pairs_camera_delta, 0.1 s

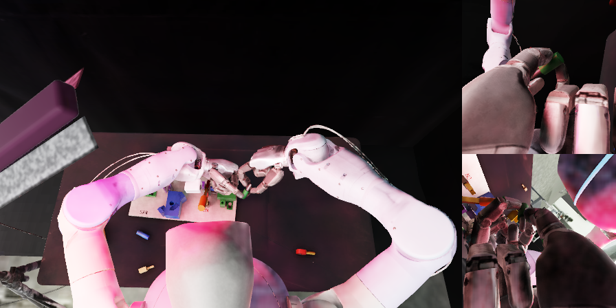R 54 98 965, -39 77 51, 64 62 -45, 20, tips -49 -74 198, -46 -101 197, -28 -74 101, -8 -76 93, 11 -84 84. L 41 123 974, 56 73 -39, 58 -1 81, 12, tips -44 85 191, -44 106 191, -28 79 96, -7 80 91, 12 87 82. Camera 1201, 0 -41 -91

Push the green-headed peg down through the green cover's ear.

R: position x=+2 y=-1 z=+0 rotation rx=-0.1 ry=+0.0 rz=+0.0 grip=+4 ring ring_x=+0 ring_y=+0 ring_z=+0 | L: grip=-12 thumb thumb_x=+0 thumb_y=+0 thumb_z=+0
